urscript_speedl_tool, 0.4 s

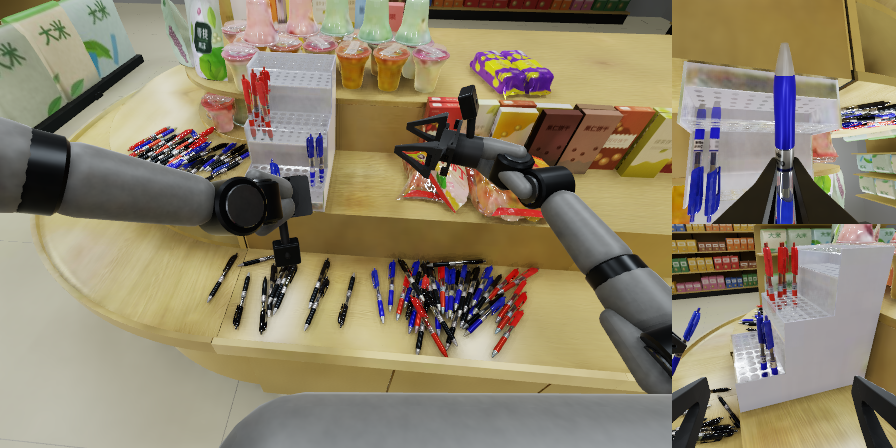R 136 339 558, -92 0 38, 38 1 92, 89. L -107 410 465, -19 64 74, -97 -2 -23, 9. Base. Camera 663, 0 72 70, 100 0 0

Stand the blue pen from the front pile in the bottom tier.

speedl(in_tool([0.000, 0.000, 0.000, 0.00, 0.00, 0.00]), a=5) # right
rq_move(3) # right
speedl(in_tool([-0.137, -0.109, -0.040, 0.00, -0.68, -0.03]), a=5) # left
rq_move(255) # left
set_base([0.000, 0.000, 0.000])
